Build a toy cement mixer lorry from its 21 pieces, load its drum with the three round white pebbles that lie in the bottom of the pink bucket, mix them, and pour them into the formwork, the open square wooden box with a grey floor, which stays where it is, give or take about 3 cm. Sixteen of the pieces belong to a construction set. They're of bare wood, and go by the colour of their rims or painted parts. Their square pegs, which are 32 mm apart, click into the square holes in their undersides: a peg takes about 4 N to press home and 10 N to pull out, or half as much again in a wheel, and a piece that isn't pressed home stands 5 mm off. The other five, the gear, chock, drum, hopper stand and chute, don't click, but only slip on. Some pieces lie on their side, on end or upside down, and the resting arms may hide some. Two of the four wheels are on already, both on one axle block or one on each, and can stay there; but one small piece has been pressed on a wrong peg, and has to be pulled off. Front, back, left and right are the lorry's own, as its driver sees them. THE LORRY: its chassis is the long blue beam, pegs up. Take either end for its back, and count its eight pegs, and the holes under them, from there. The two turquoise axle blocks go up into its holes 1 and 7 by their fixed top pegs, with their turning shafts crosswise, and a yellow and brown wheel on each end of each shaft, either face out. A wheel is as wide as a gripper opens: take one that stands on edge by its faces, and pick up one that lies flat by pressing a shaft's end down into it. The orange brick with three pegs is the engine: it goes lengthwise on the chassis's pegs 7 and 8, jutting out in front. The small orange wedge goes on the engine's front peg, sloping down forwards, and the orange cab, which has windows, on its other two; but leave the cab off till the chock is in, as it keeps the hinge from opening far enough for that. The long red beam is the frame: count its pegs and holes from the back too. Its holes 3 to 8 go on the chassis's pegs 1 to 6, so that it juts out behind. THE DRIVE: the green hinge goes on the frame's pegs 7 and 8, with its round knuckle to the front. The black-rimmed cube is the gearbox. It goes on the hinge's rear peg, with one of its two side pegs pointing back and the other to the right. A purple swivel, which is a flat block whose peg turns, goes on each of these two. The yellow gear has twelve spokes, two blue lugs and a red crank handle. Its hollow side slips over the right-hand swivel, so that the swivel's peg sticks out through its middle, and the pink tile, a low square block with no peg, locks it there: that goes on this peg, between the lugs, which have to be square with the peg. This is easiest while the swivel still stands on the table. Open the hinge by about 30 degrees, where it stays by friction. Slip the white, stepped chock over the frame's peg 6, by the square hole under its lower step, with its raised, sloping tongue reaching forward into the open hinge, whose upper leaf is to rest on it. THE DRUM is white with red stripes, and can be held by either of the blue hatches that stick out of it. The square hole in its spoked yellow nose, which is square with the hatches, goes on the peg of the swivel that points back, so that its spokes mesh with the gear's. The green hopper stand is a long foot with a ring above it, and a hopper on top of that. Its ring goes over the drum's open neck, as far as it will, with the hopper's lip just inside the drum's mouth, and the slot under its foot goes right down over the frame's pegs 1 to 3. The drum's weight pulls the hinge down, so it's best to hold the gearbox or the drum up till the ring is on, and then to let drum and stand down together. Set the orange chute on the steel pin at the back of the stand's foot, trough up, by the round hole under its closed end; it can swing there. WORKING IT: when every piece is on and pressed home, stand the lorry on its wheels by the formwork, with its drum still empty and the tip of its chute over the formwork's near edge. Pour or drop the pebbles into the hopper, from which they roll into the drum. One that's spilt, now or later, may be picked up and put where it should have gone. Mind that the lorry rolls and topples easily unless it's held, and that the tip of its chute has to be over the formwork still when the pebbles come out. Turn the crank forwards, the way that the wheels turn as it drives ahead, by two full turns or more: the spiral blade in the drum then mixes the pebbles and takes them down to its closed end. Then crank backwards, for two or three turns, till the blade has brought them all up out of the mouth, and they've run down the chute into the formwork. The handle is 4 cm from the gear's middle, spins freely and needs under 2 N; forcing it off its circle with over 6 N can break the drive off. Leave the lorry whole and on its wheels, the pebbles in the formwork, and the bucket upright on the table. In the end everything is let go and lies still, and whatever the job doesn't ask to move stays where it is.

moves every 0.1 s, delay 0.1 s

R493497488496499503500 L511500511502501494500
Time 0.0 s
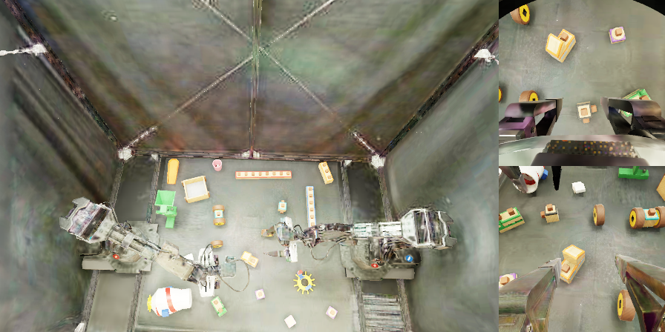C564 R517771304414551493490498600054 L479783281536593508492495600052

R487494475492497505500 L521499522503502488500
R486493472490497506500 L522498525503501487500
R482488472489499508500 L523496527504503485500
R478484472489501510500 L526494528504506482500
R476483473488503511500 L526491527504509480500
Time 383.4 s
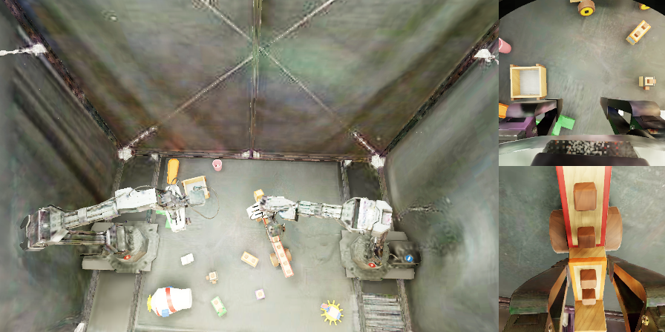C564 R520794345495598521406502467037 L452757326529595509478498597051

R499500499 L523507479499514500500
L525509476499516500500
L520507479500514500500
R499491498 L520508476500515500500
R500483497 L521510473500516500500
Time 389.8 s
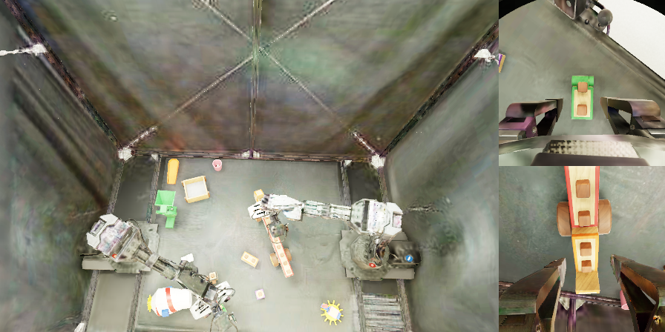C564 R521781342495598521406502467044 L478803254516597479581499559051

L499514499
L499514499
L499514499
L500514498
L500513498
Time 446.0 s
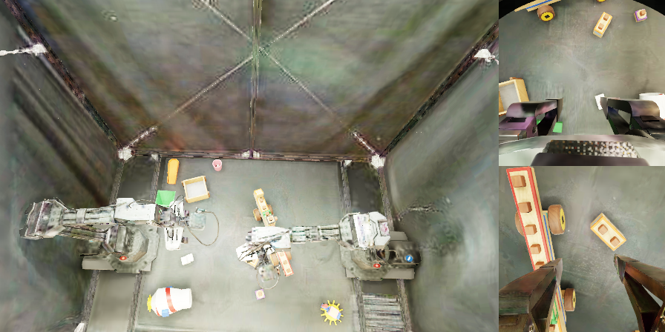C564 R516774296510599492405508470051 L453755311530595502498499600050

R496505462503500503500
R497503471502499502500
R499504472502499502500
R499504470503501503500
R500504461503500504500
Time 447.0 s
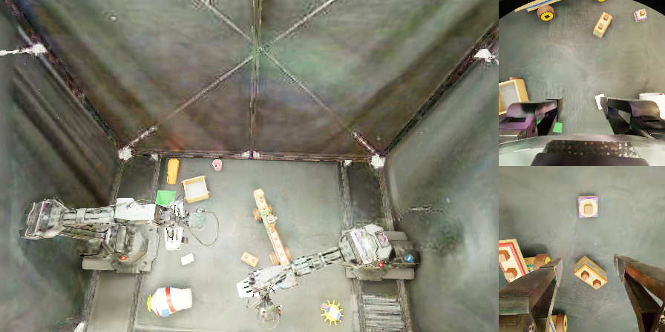C564 R516782268504600500404504472051 L453755311530595502498499600050

R500527489
R499528495
R499522497500500502500
R500517497
R500515498
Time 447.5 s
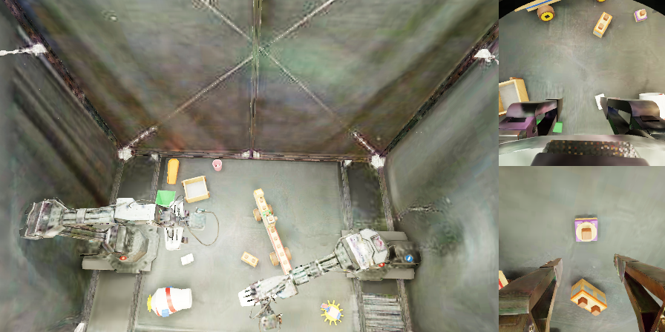C564 R516792266503600501404503471051 L453755311530595502498499600050

R500513499
R500510499
R500508499
R499507500
R500508499
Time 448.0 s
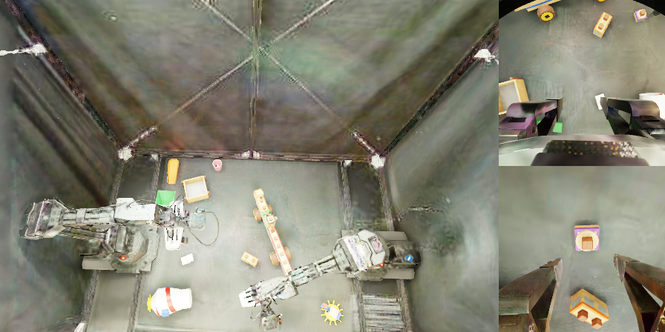C564 R517798265503600501404503471051 L453755311530595502498499600050

R499508500
R499505499
hold
hold
hold
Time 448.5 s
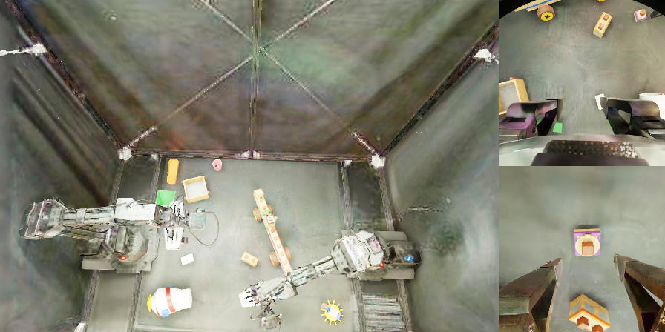C564 R516800265502600501404502471051 L453755311530595502498499600050

hold
R500505499
R500510498499501500500
R500508498
R500509498
R500510499
R500510499
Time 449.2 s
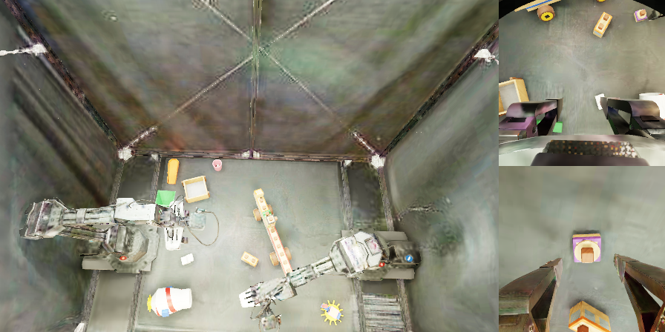C564 R516804265502600500404502471051 L453755311530595502498499600050

R500506499
R500506498
R501507499500501500500
R501508498
R500508499
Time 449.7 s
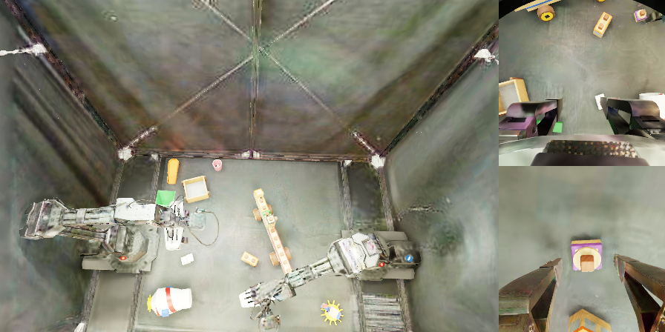C564 R516807264502600500404502472051 L453755311530595502498499600050

R500505499
R500502499
hold
hold
R500501500500501500460
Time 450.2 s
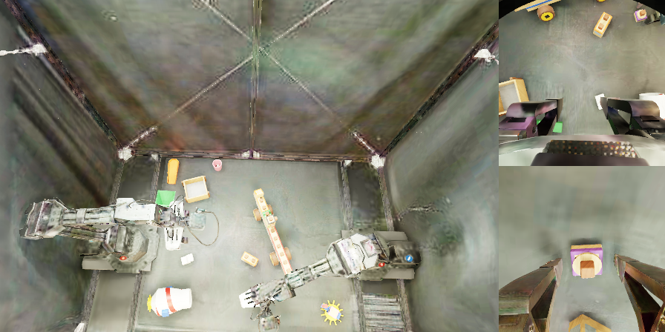C564 R516809264502600500404502472051 L453755311530595502498499600050

R500500500500500501460
R500500500500500500462
R500499500500500500472
R501499500500500500472
R500499500500500500472
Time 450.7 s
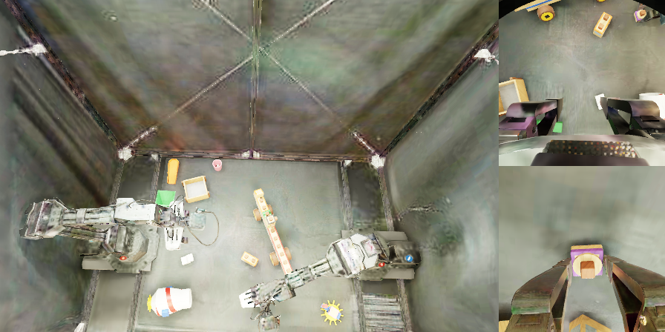C564 R516809264502600500404502473030 L453755311530595502498499600050

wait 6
R500491500499501501490 L515503495498501496500
R499481500 L529506490496503491500
R498472499498501501490 L538508487495505488500
R495474499498501502490 L526507490497504492500
R492475495495503506490 L526507490497503492493
R491476492492504508490 L531507489496503490493
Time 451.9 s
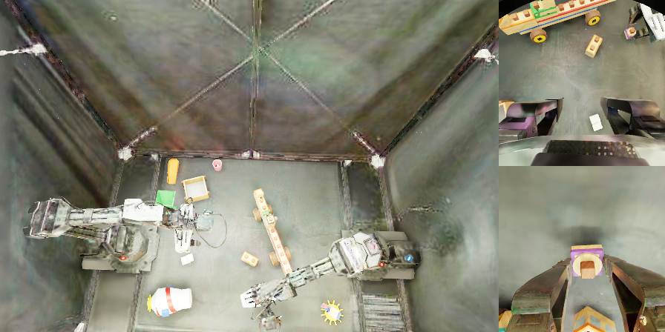C564 R518805264504600500404504473030 L465757308542591496502503600049

R491476491491506508490 L536508488496503488500
R493478491489507508490 L539507488496502487495
R492480491488509509490 L540507489496501486495
R491481491488509509490 L537506490496501486500
R491480492488510509490 L537505493497499485494
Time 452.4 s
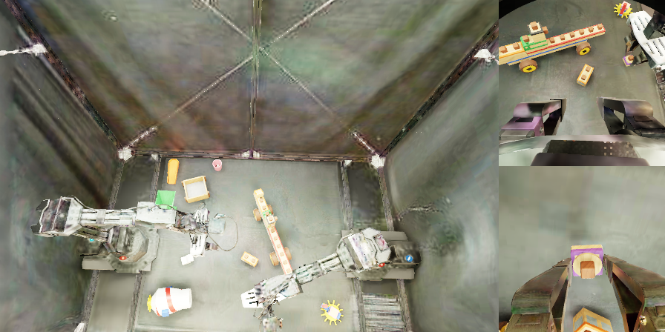C564 R516798258493599485402490483030 L483759304560579489505509599041

R490478492487512510490 L539504496497498484494
R491479494488511509490 L532504497498498487500
R490478495488511509490 L532504501499496486494
R489475496486513510490 L536504504499494484495
R490479499490511508490 L526503503500496488500
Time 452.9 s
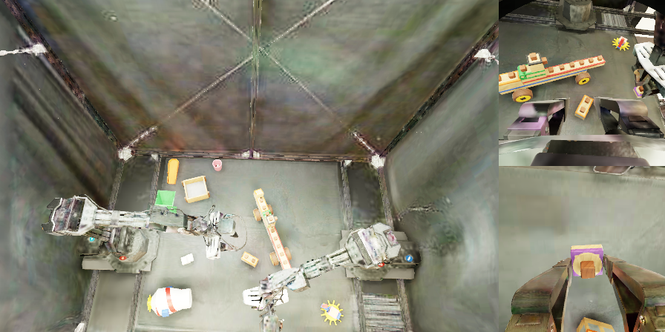C564 R514791254479593470402478500030 L499761304577564492501511599031

R490477500489512508490 L524503508501493487495
R489474500487514509490 L527504513502491485495
R487471501485517511490 L528504519504489483500
R485471503485518512490 L524505523505487484500
R482475499486518511490 L518504527506485486500
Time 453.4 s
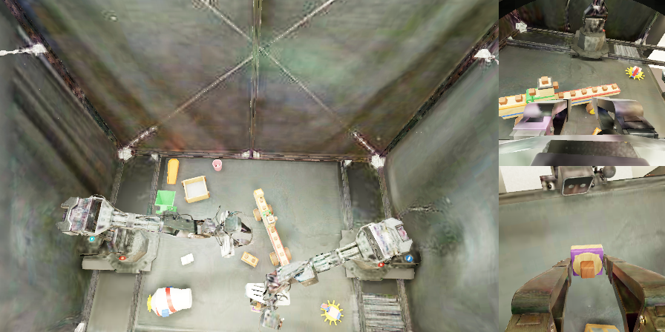C564 R511784253464585461407470520030 L510763310588547503491509599027

R479479495486518510490 L513505529506484487500
R476485495486519510490 L509506530507484489500
R475486493486519510490 L507505530509486490500
R476488495487519509490 L511505525507490493500
R477490497488519508490 L517504520505493495500
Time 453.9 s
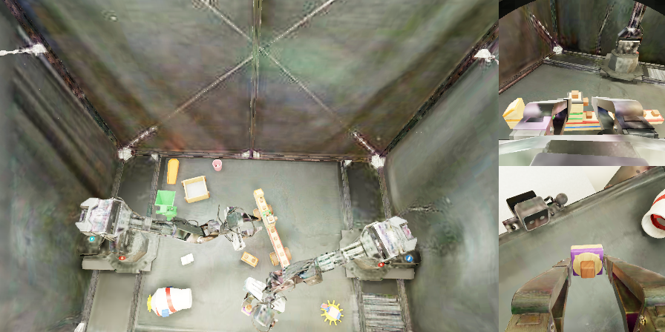C564 R502778251442570459421464551030 L516767323591531528470502595027

R478494501488519507490 L514500513502496497500
R480496503489519507490 L507495508501498498500
R481497507489520507490 L502493504
R482497509489520507490 L501493503
R484498512490521506490 L501493503
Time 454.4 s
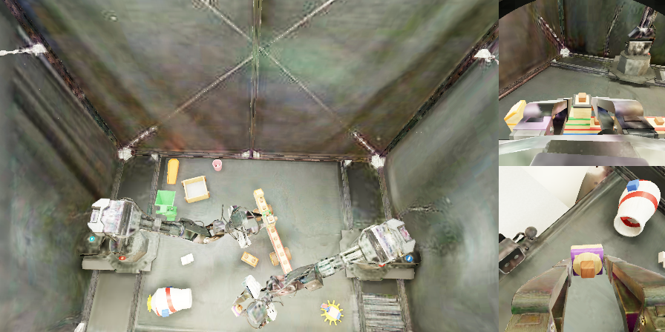C564 R493774251423555469446469578030 L519769327590528533465500594027

R486499515490521506490 L501493503
R488500518491521506490 L501493502
R490500520491521506490 L500494501
R493501522492521506490 L500496501
R495501524493522506490 L500495501
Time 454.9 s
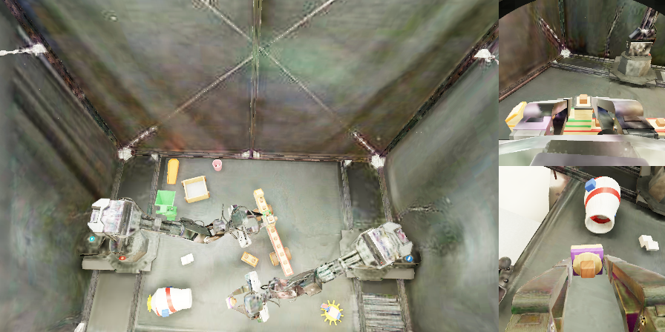C564 R489773258411544487476478594030 L520768327590528533465500594027

R497502526494522506490 L500496500
R500503526494522506490 L500497500
R503503529495522506490 L500497499
R505503529495522506490
R508504530496522506490
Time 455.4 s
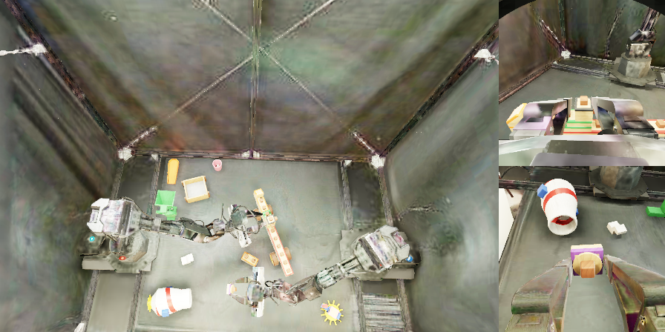C564 R489774268408537511506486599030 L520768327590527533465500594027

R511505531497522506490
R515504531498522506490
R517503532499522506490
R521503531500522506490
R523503532501523506490
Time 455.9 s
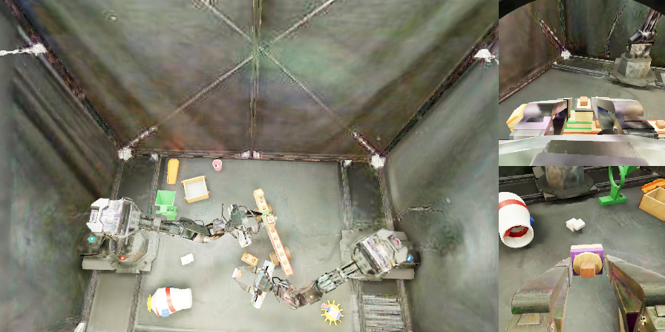C564 R496775283414530542543494590030 L520767327590527534465500594027

R527503530502523506490
R529501530503522506490
R532499528504522506490
R534499528505522505490
R537498525506522505490
